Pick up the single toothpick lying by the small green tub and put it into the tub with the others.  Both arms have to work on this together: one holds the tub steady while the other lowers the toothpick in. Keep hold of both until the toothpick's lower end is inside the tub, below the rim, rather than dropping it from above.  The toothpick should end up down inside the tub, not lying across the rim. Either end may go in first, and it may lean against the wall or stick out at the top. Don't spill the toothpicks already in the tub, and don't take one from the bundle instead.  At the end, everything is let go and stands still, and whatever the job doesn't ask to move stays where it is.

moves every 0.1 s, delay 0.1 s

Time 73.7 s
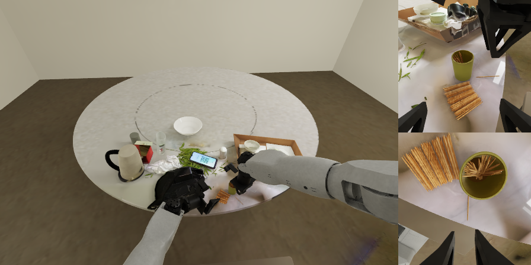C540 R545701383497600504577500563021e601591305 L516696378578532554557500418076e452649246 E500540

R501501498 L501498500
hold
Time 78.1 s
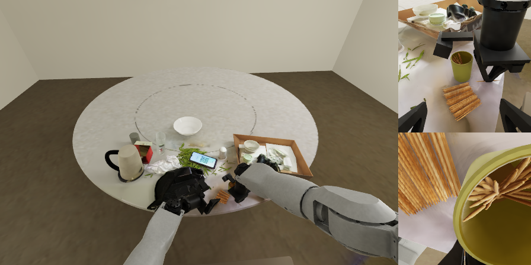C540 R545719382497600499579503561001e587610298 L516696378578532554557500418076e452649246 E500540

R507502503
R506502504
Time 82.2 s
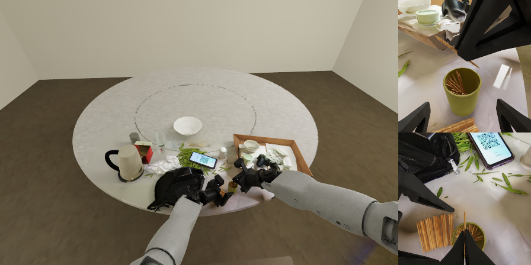C540 R539694396444566550567501574001e618608286 L534705392579531553556499417069e470638269 E500540

R495497508505498504500 Le493499501
R496497505503499502500 L497499502
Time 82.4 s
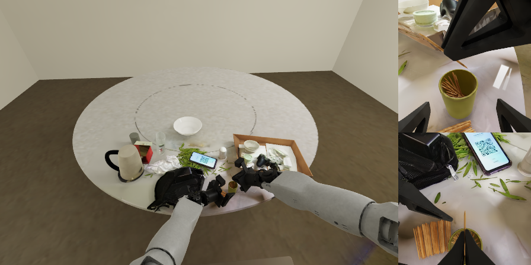C540 R538694398442563551566500575001e617609286 L536706391579531553556499417069e470638269 E500540

R499496503 L496498503
R499494503
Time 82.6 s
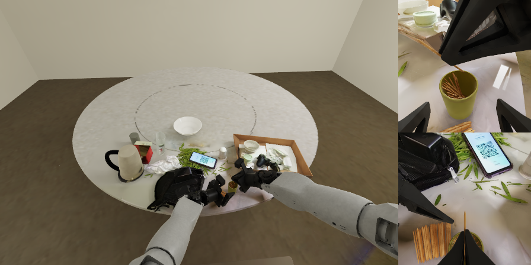C540 R538695398441562552566500575001e617610286 L535705392579530553556499417069e470638269 E500540

R500494504
R501495504
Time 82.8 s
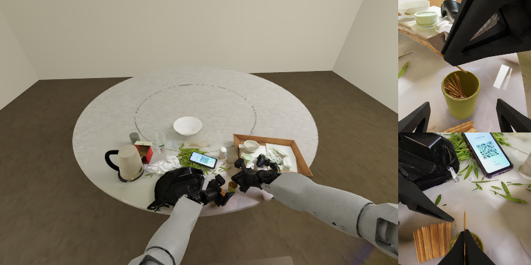C540 R538695398441561552566500575001e616610286 L535705392579531553556499417069e470638269 E500540

R500494503
R500495502
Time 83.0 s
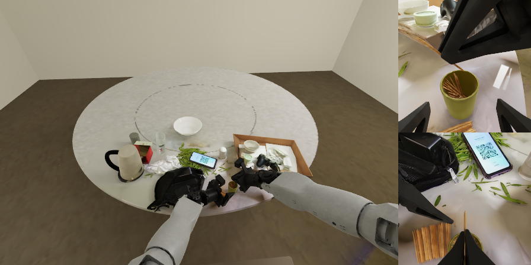C540 R538694398441561552566500575001e616610286 L535705392579531553556499417069e470638269 E500540

R500497501
hold
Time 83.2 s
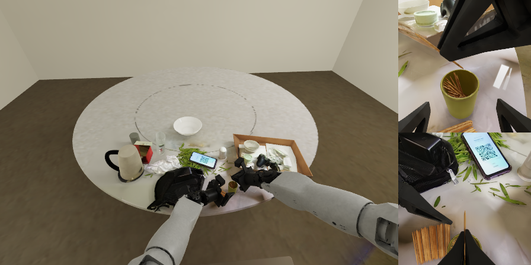C540 R538694399441561552566500575001e616610286 L535705392579531553556499417069e470638269 E500540

hold
L505504505
L509508509
L510507512
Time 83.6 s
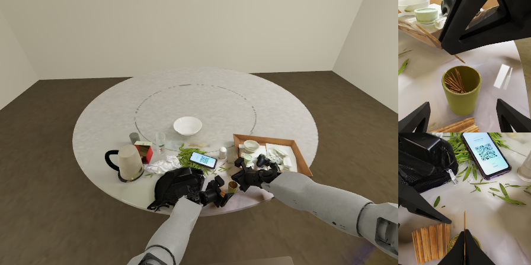C540 R538694399441561552566500575001e616610286 L534708392578531554557499418069e471636271 E500540

L513497509
L513493508
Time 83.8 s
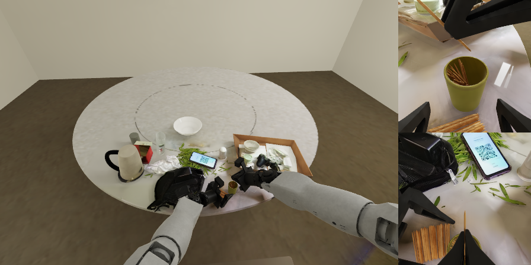C540 R538694399441561552566500575001e616610286 L536710394578532554557499418069e475632277 E500540

L510497506
L508504503
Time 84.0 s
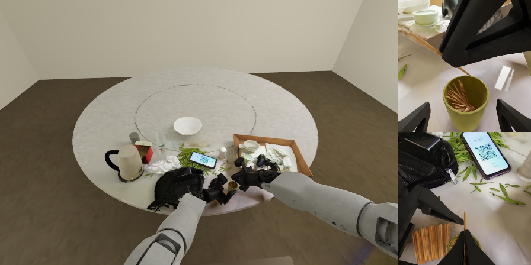C540 R538694399441561552566500575001e616610286 L538708396579530554556500417069e479628280 E500540

L509501505
L510498507
